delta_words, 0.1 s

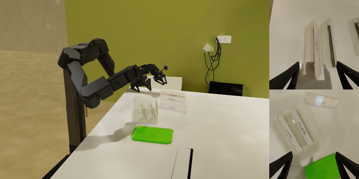R 63 597 1626, 45 85 27, 84 -31 -44, 83. L 240 700 2069, 61 68 -40, -38 -18 -91, 72. Camera 807, 0 34 94, 100 0 0

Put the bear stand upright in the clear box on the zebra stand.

R right 9 down 5 away 2 tipnear 3 ccw 3 tipleft 3 open 1 L down 9 away 3 tipleft 1 open 1
